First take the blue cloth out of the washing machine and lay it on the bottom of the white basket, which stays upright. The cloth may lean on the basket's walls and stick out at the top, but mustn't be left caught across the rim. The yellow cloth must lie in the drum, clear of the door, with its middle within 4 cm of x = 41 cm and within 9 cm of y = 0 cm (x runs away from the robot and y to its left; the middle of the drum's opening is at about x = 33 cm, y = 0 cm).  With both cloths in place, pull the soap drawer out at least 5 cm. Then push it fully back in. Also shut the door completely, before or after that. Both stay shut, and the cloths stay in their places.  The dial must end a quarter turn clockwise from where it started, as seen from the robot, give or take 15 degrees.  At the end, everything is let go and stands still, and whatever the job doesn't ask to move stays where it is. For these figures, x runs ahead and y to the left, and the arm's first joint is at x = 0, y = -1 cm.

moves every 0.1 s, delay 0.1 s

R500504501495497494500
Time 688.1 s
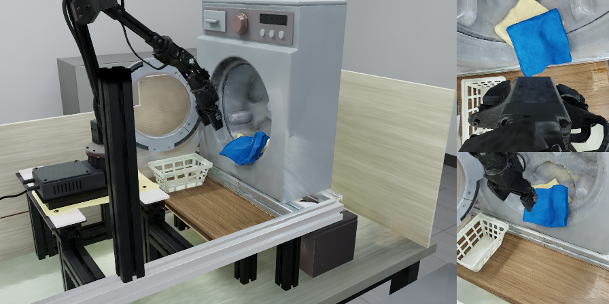C519 R492580518538591515453505588056

R500510503490494490500
R497512506489490488500
R496513507488490488500
R496514507487491489500
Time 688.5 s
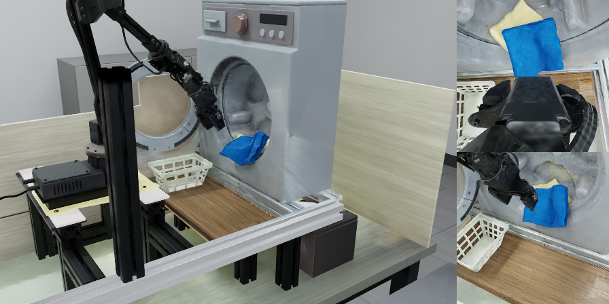C519 R493582518554584507450525583056

R496514506487490489500
R496515505486491488500
R497514505487491488500
R497514505487491488495
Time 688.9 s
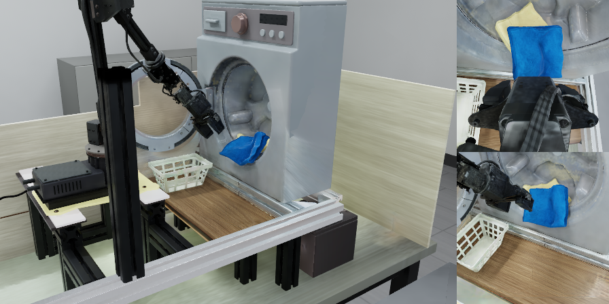C519 R493586520567574502447546571056

R497514505487491487495
R497514505486491487500
R497513505486491487500
R498513506487491487500
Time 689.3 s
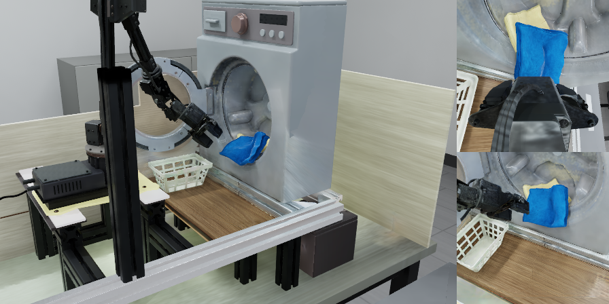C519 R493590521580560497452567556052

R499514506488491487500
R505514505489492489500
R510513504492494493500
R511510503495497495500
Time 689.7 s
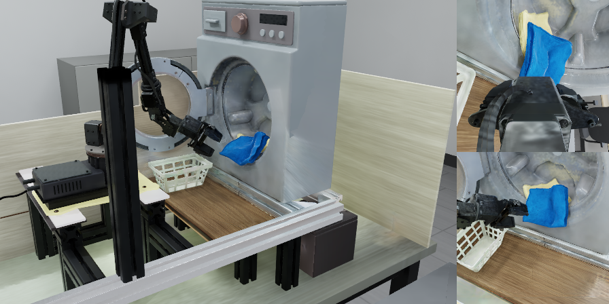C519 R494595522588548499457581540052

R511507502498499497500
R510505504
R509504503
R508504503
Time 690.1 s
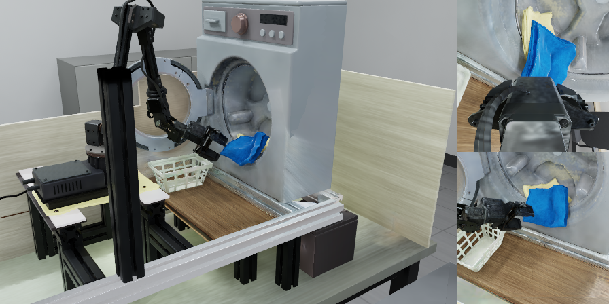C519 R498597522589546498459583538052

R508504503
R509503503
R508503503
R505503503
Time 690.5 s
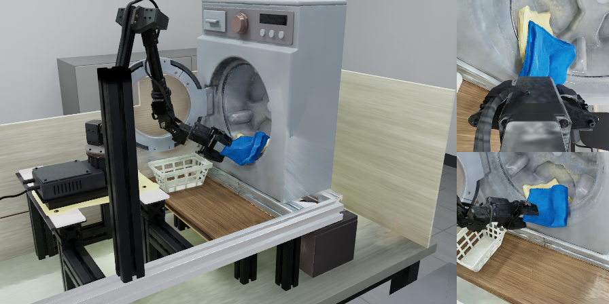C519 R501597521590545498460583538052

R502502504
R501502504
R501502504
R501501504
R501501504
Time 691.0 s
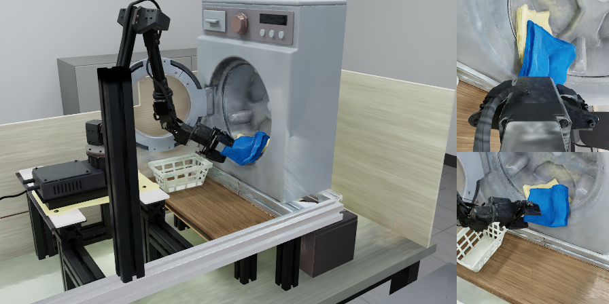C519 R501597522590544498460583539052

R500501503
hold
hold
hold
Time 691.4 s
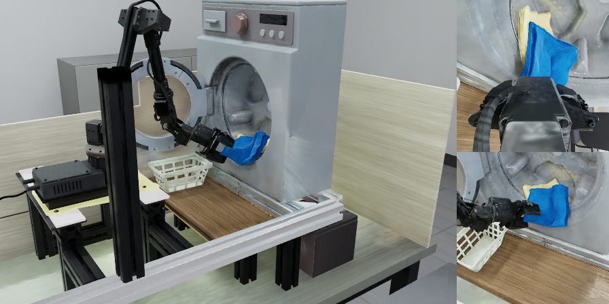C519 R502598522590544498460583539052

hold
hold
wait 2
R501499500500500500460
R501498500500500500460
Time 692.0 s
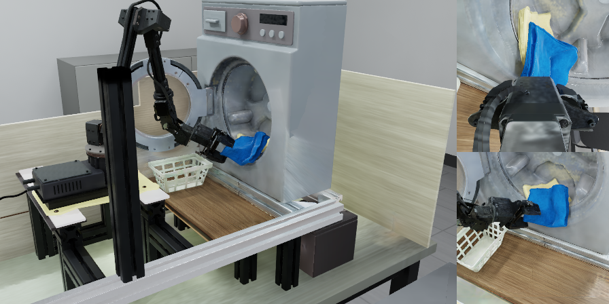C519 R502598522590544498460583539038

R500497500500500500463
R500496500500500500481
R500495500500500500489
R500494499499500500489
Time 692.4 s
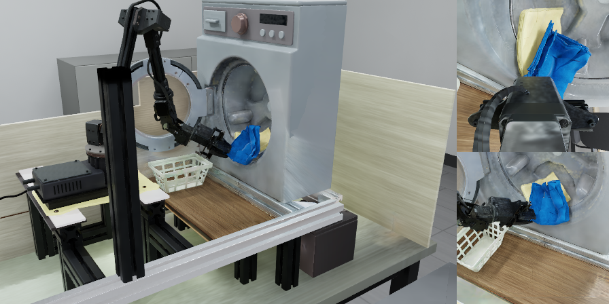C519 R502598522590544498460583538011

R500492499499500500489
R499491499
R497480497
R496469496
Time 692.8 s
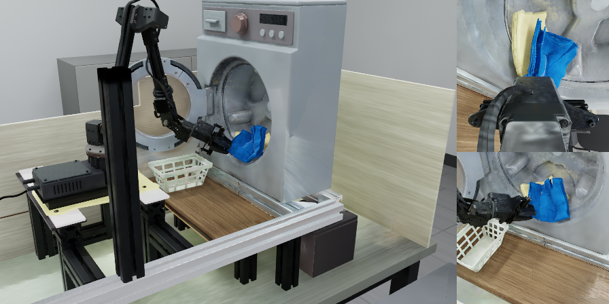C519 R502593523590544498460584537011

R487465496503502506490
R478467496505503511490
R470474500508501514490
R467480502509500515490
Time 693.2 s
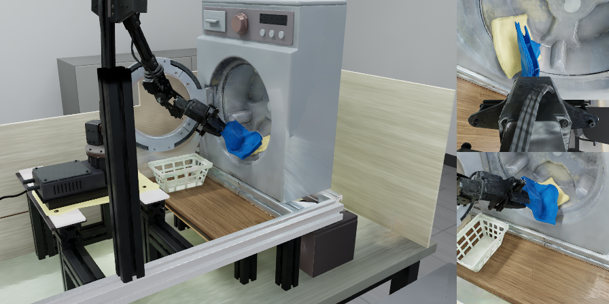C519 R495581521583556497450575543011

R466486502509499517490
R468489503509498517490
R471494504508498517490
R473498505508498517490
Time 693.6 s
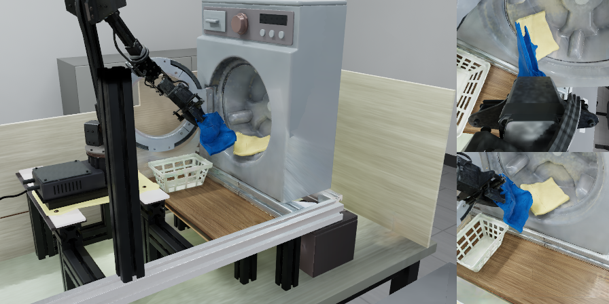C519 R482578522566575503434556550011

R476501507508498517490
R477503508508498517490
R487501506505498510490
R490501506504498508490
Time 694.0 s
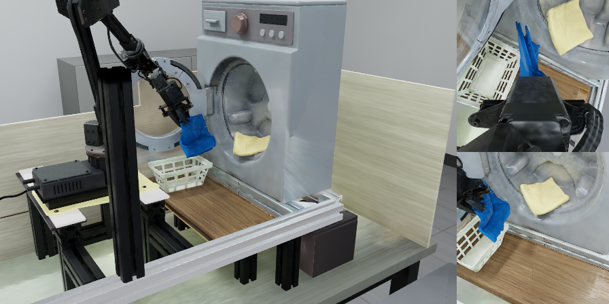C519 R473580524549587511423537552011

R487503507505499511490
R488503506505499510490
R494501504504499506490
R496501503503500505490
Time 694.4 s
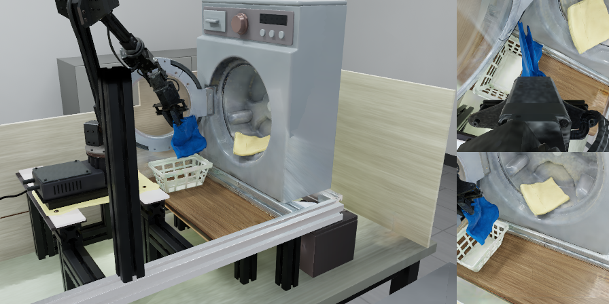C519 R469582526537592516418524552011

R495502504503500506490
R494502504503500507490
R495502504503500507490
R495503504503500506490
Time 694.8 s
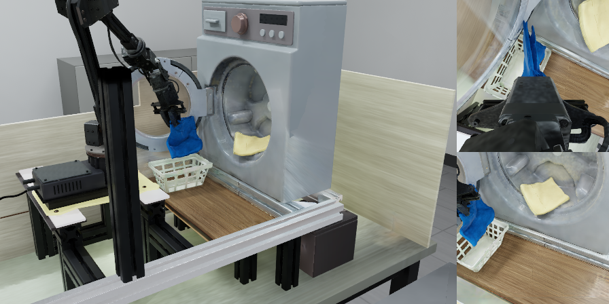C519 R466582528529594520416515552011

R496502504503500505490
R497501503502500503490
hold
hold
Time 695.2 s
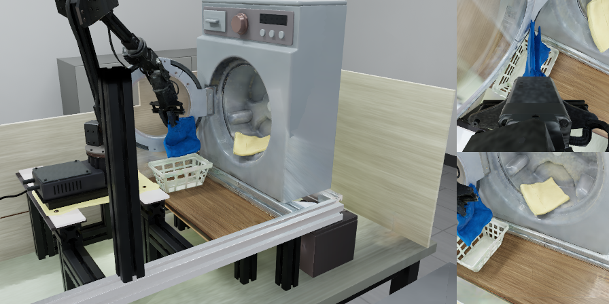C519 R465583529525594522415510552011

hold
hold
hold
hold
hold
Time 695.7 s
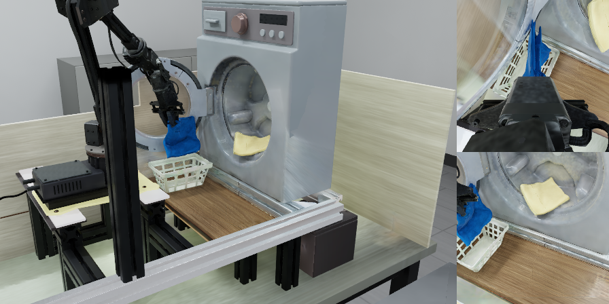C519 R465583529525594523415509553011

hold
hold
R500511499500498500490
R500522498499496500490
R500527495497495501490
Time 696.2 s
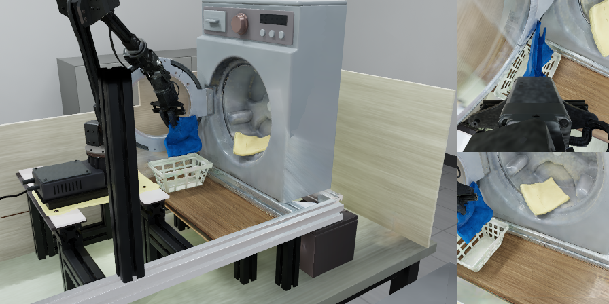C519 R465586530524594526414508551011

R499529494497494501490
R500527494497495500490
R499523494497496500490
R499519494497497500490
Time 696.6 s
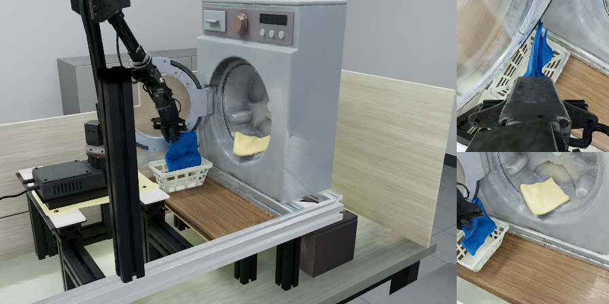C519 R465595530522594526411509544011

R499511495
R500509496498498501490
R500510497
R499511496499499500490
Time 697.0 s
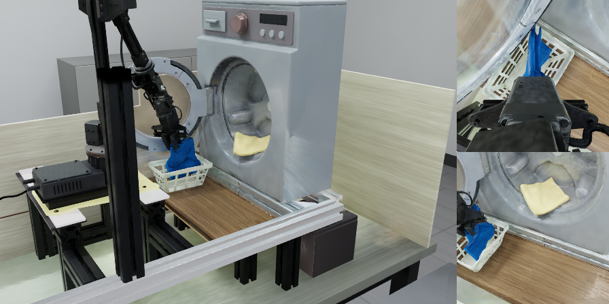C519 R466599530521594526409509541011

R498510495499499500490
R499509496498498500490
R499509496498498501490
R499507496
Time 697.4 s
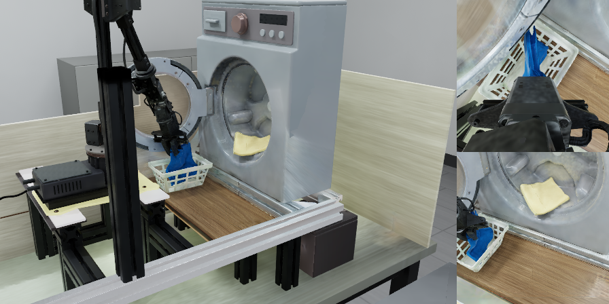C519 R466603529521594526409509540011

R499504496499499500516
R499503496499500500516
R500502497499500500512
R499502497
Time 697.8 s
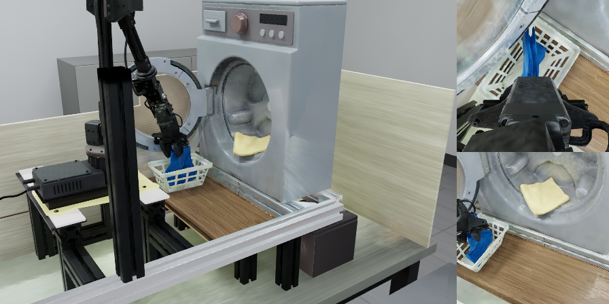C519 R466603529521594526409509539025

R499501497
R499501497
hold
hold
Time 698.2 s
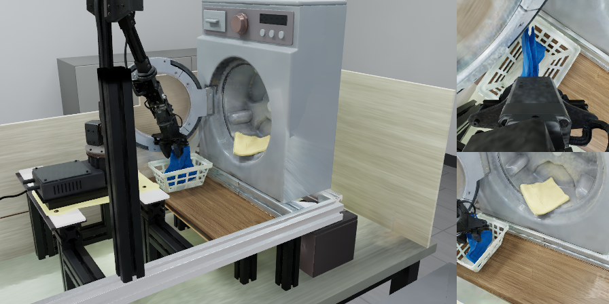C519 R466604529521595525409509539025

hold
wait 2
R498483497
R497465495500501500500
R512473498503510501487
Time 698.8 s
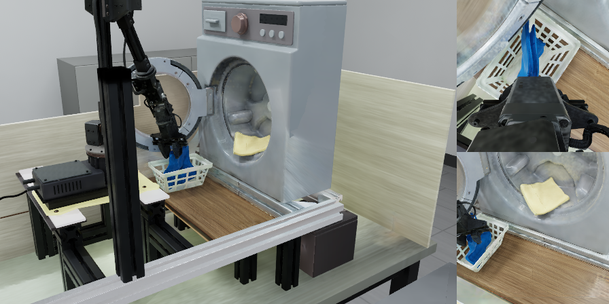C519 R465599526520596522409510539025

R526491501504516502487
R535501499503519502485
R537505497502519502492
R527504498501513502500
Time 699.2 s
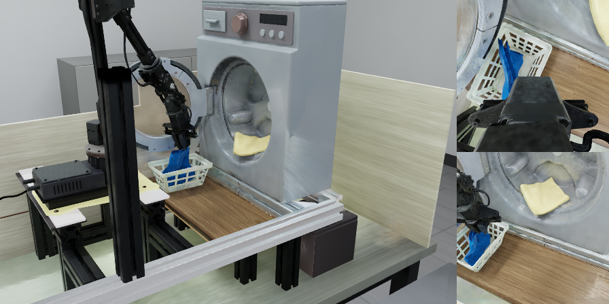C519 R476597525523595521420506559002

R527504498502512502496
R533505498503515501500
R529504497502514501500
R530503497503513501500
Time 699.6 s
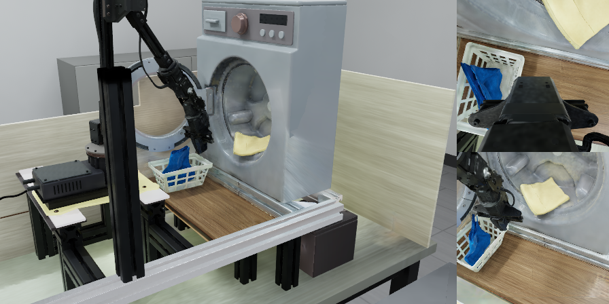C519 R487599523524595518430504571000

R534505497504515501500
R531504496503513501500
R528502499502508501500
R527500501501504500500
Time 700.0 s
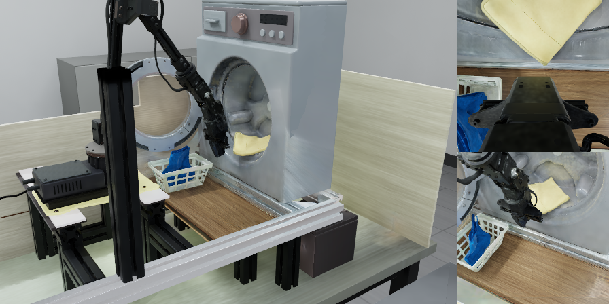C519 R498600522526595518442500582000

R519500501
R515500500
R515499501
R515499501
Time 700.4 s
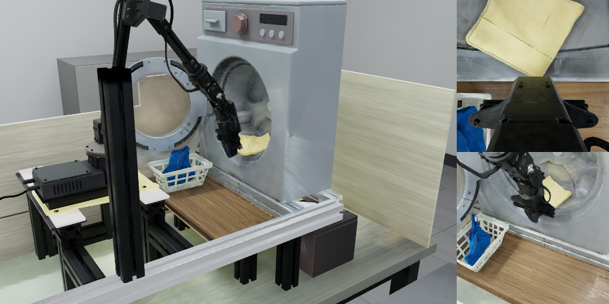C519 R505601522526595517443501582000

R510498501
R507499500
R508499500
R509499499
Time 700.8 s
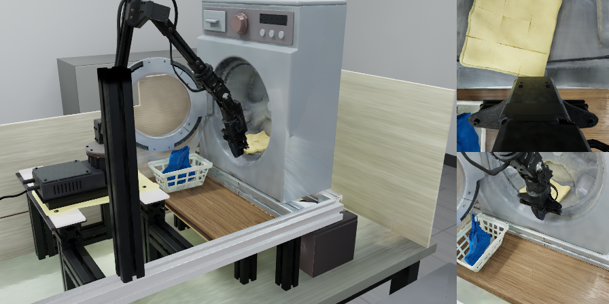C519 R508600521527595518443501582000

R509499499
R509499499
R507499500
R505499500
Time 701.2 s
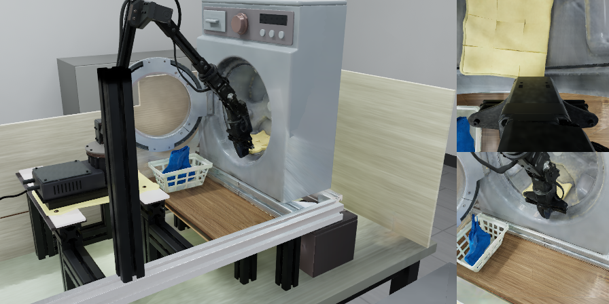C519 R511600520527595517444501583000

R503499501
R501500502
R501499502
R501499502
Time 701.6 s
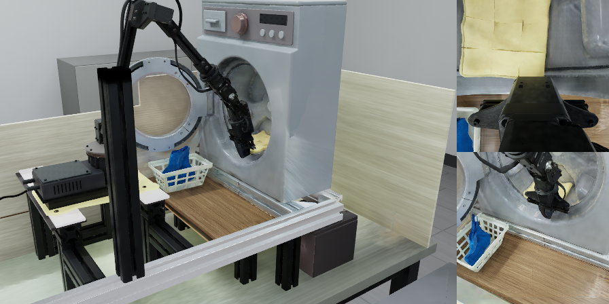C519 R511600520527595518444501583000

R501499502
hold
hold
hold
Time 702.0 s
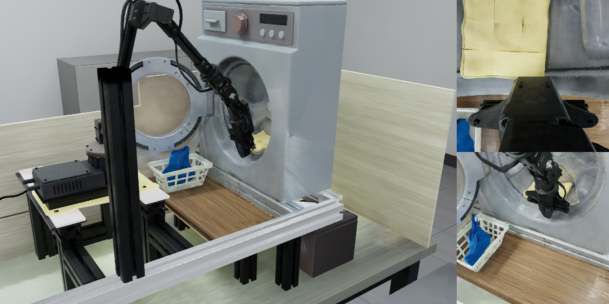C519 R511600521527595518444500583000

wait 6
R487493498499497501514
R474485497498494502509
R474486497498494503505
R472488504497490503512
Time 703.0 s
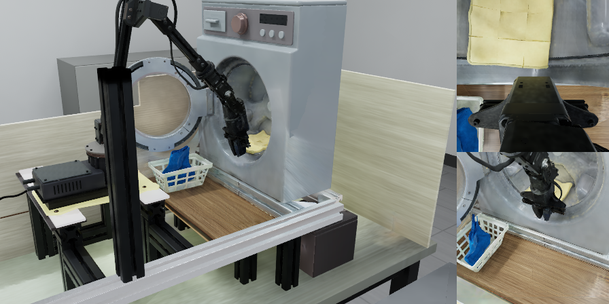C519 R506597520523596517440500580009

R466491507496487504514
R472494507497489503508
R473494507497489503515
R466494507495486504514
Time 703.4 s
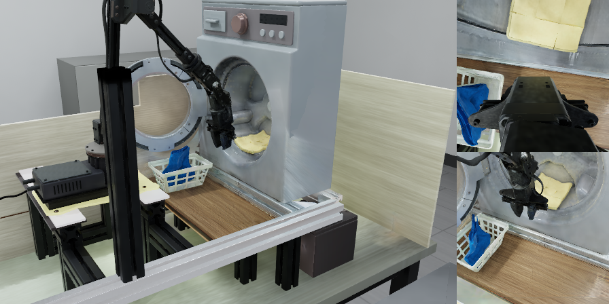C519 R495595523515598516430499572028

R471494506496488503508
R471495505497488503505
R467495505496486504500
R472496504497489503500
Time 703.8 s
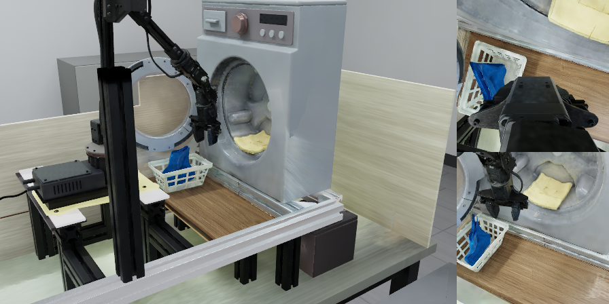C519 R483593526506599513419498559039

R471498503496487503500
R465499503495484505500
R474500502497489503500
R479506499496490502500
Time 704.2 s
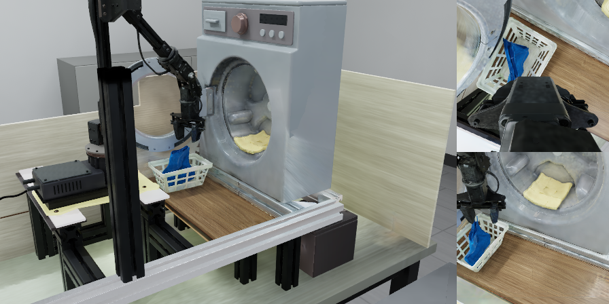C519 R472592528500600509410496544039

R476511496495487503500
R481509497496489503500
R490513497497495501500
R495516498
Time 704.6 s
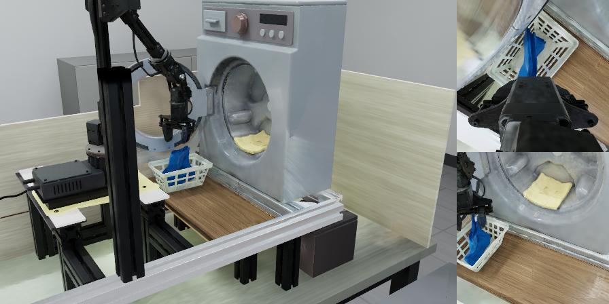C519 R467594528497600505406495534039

R496517497
R497513497
R496511498
R496510498
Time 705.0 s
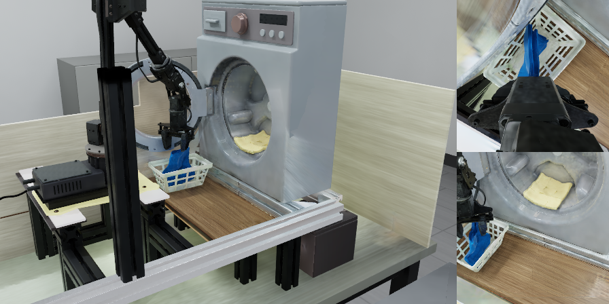C519 R466600528497600505406496533039

R497510497
R497510497
R497509497
R497509498
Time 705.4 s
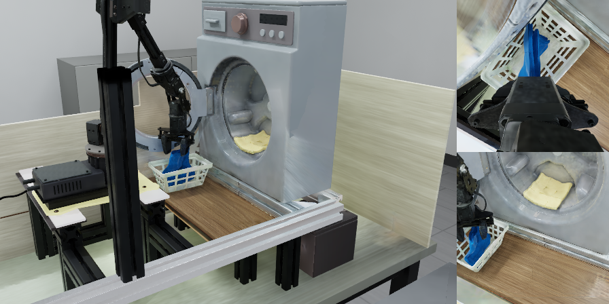C519 R466603528497600504406496533039

R497506498
R497503497
R497501497
R498502497
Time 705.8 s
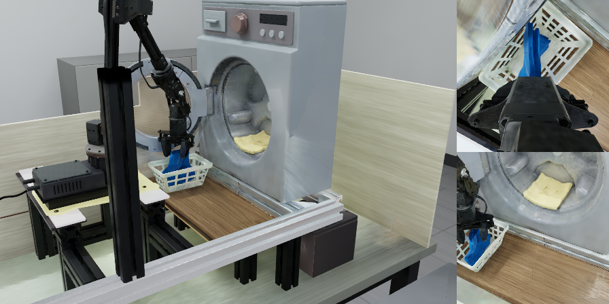C519 R466604528497600504406496533039

R498502498
R498501498
R498501498
hold
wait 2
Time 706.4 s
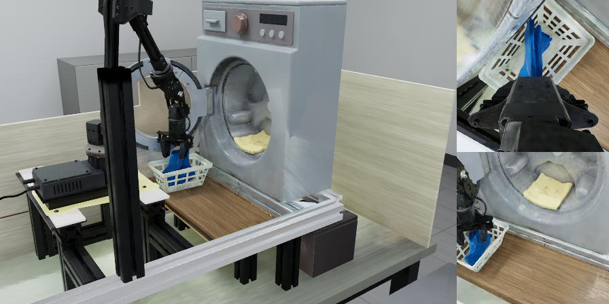C519 R465604527497600504406496533039

R500500500500499501461
R500500500500499501461
R500500500500500500475
R501500500500500500488
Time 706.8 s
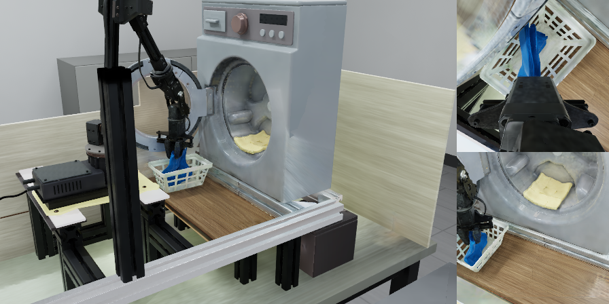C519 R465604527496600504405495532013

R501500499500500500488
R500500500500500500488
R500499501504505503490
R501498502508510506490
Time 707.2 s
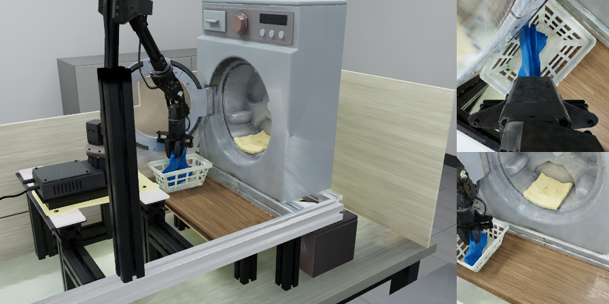C519 R464604528494600506406492533013

R503498501510512507490
R503498501510512507490
R504499501509513506490
R503501500509512507490
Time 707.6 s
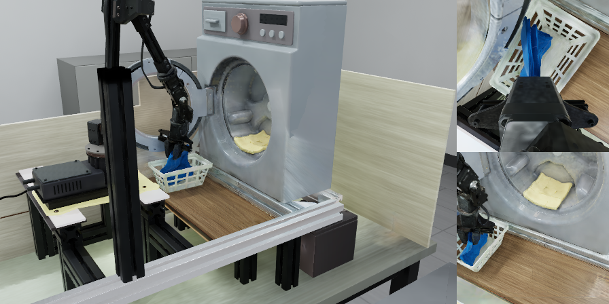C519 R464605529485597521415477547013

R503503501510512507490
R504505501509513506490
R504506500509513506490
R502507499509512507490
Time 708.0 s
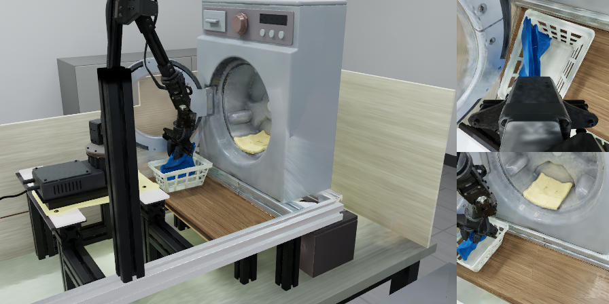C519 R465605531481590539426461555013

R502505498504507505490
R501503498500502502490
hold
hold
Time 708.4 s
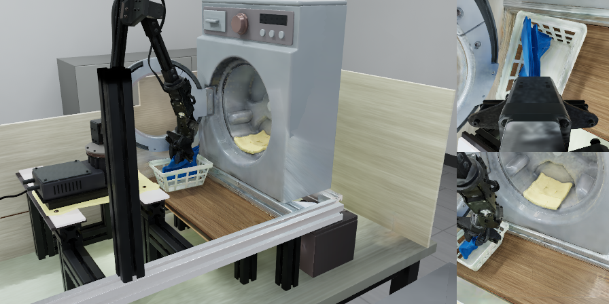C519 R466607530481588543431457558013

hold
R500502498
R500505497
R500504497500501500514
R499501498500501500513
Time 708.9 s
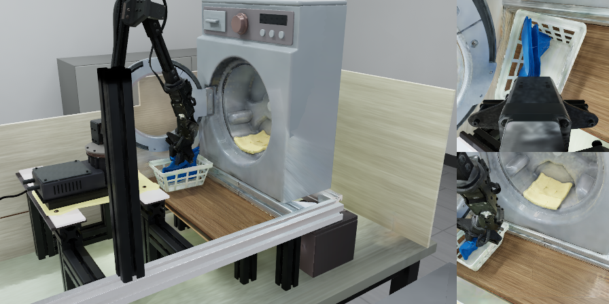C519 R466608530481588544431456558015

R499500499500500500510
hold
hold
hold
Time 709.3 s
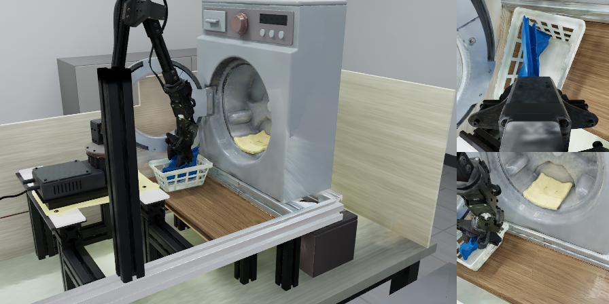C519 R466608529481588543431456558025

hold
hold
hold
hold
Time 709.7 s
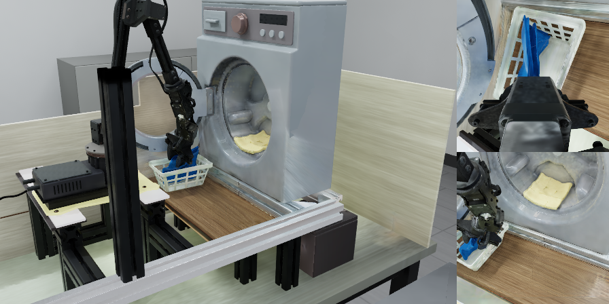C519 R466608529481588543431456558025

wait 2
R503490495
R506481489
R509474486
R510470486
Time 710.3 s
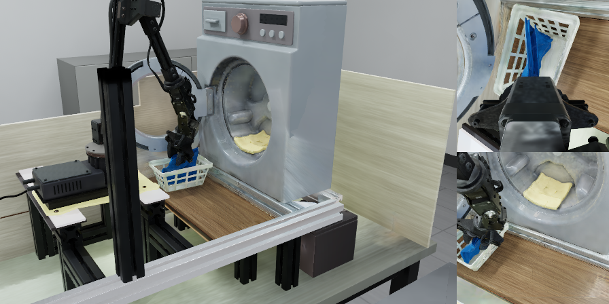C519 R467603525479588542432456558025

R507481492
R504493497
hold
hold
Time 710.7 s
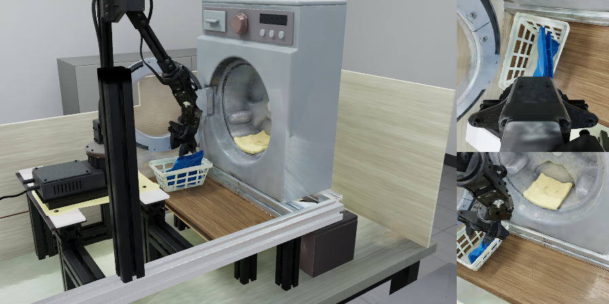C519 R469598523481588544432456559025

hold
hold
hold
hold
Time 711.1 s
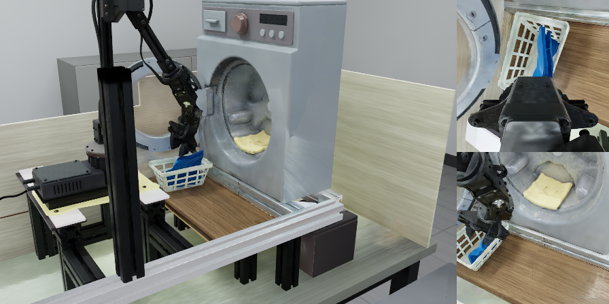C519 R469598523480588543432456558025

hold
R513497506498497503500
R525494512497494506500
R532499519497492507500
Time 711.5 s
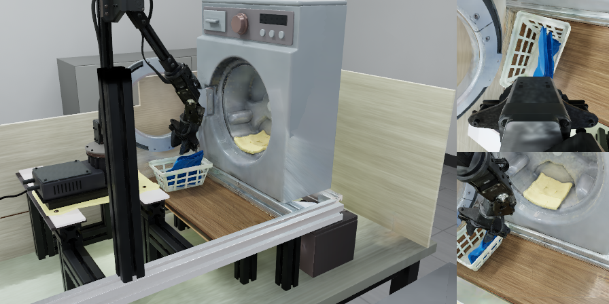C519 R473596525475588541430455556025

R525507517496492509500
R516508512497495507500
R509511510497496504500
R505513509498496504500
